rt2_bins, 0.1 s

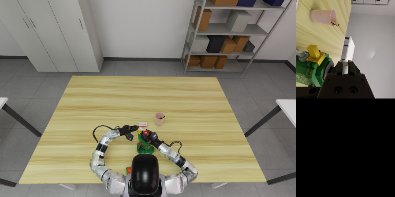R 313 3 249, 70 71 -1, -71 70 1, 34. L 349 57 248, 43 -86 -26, 20 -19 96, 8. Camera -130 5 1116, 65 -2 -76, 0 -100 3

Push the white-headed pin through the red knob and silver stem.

0 128 128 128 128 128 128 255 129 128 127 124 133 119 255
